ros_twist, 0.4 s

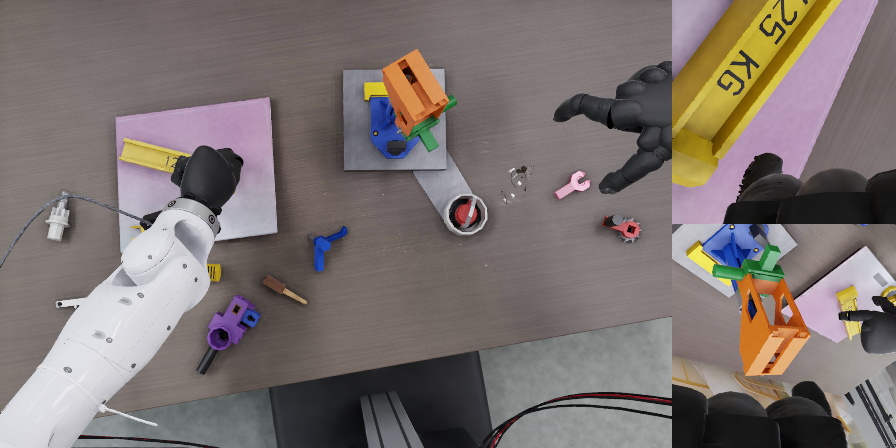R 448 -261 390, -40 67 -63, -92 -30 26, 73, tips -18 -96 203, -8 -192 200, -3 -123 118, 10 -123 107, 23 -120 99. L 541 235 81, 13 23 -96, 91 -41 2, 61, tips -40 104 201, -35 179 201, -27 122 116, -12 121 111, 6 120 104. Camera 347 50 1167, 8 -1 -100, -16 -99 0

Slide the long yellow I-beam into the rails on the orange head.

right_twist: {linear: {x: 0.000, y: 0.000, z: 0.000}, angular: {x: 0.00, y: 0.00, z: 0.00}}
right_gripper: {position: 0.075}
right_thumb: {thumb_x: 0.000, thumb_y: 0.000, thumb_z: 0.000}
right_index: {index_x: 0.000, index_y: 0.000, index_z: 0.000}
right_middle: {middle_x: 0.000, middle_y: 0.000, middle_z: 0.000}
right_ring: {ring_x: 0.000, ring_y: 0.000, ring_z: 0.000}
right_little: {little_x: 0.000, little_y: 0.000, little_z: 0.000}
left_twist: {linear: {x: 0.034, y: -0.011, z: -0.060}, angular: {x: -0.02, y: 0.02, z: 0.00}}
left_gripper: {position: 0.049}
left_thumb: {thumb_x: 0.016, thumb_y: 0.015, thumb_z: -0.001}
left_index: {index_x: 0.013, index_y: -0.016, index_z: -0.003}
left_middle: {middle_x: 0.000, middle_y: 0.000, middle_z: 0.000}
left_ring: {ring_x: 0.000, ring_y: 0.000, ring_z: 0.000}
left_little: {little_x: 0.000, little_y: 0.000, little_z: 0.000}
